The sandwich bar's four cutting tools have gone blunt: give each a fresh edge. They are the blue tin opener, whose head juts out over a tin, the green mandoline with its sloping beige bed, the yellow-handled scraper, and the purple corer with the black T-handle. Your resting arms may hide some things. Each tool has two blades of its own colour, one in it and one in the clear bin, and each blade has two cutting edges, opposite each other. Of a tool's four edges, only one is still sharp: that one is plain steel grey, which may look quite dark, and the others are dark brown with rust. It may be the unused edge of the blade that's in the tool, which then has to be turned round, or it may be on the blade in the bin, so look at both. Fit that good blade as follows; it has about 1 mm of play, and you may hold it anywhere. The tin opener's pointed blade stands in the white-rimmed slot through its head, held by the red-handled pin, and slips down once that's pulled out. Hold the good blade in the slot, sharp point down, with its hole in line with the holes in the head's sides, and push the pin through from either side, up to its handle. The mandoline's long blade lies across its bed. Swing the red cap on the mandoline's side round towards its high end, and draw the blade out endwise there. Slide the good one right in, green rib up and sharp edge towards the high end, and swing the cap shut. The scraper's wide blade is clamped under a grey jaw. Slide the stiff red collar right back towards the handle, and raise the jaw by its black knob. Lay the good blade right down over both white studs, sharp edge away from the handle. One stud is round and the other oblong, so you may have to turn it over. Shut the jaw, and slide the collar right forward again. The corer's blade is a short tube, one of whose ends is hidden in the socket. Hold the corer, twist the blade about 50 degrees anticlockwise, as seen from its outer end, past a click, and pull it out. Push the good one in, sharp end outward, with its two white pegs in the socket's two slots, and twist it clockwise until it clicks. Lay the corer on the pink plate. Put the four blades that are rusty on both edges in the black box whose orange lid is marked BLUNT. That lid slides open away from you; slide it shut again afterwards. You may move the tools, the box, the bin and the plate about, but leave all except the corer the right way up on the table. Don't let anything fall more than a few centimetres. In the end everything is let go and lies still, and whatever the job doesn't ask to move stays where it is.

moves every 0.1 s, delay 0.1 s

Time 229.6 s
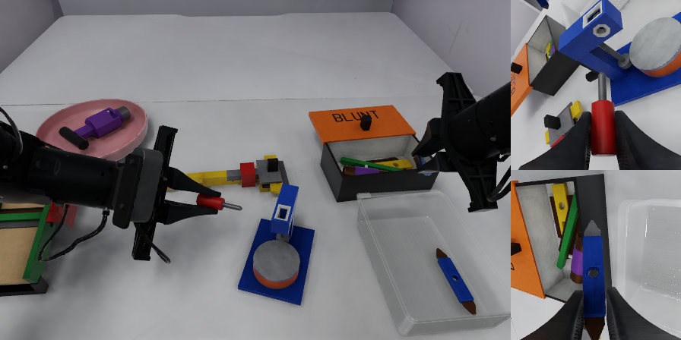C542 R557578339483586549504550414016 L489586328587545521480571432015

R466488486492505516490
R470489488493504514490
R468487486492504515490
R465485484491504516490
R469487485492503514490
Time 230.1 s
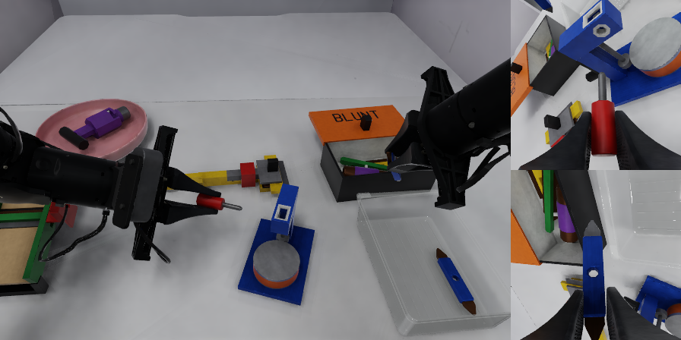C542 R546574335470585543490542410016 L489586328587545521480571432015

R467485484491502515490
R464483483490502516490
R467484484491501515490
R466482482490501515490
R464480480489501516490
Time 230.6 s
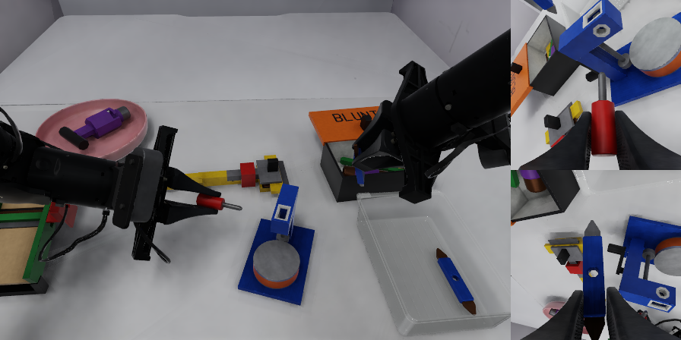C542 R533569331456582535479529407016 L489586328587545521480571432015

R467481481490500514490
R468481481489500514490
R471483481490499513490
R473484482491499512490
R478486484492499510490
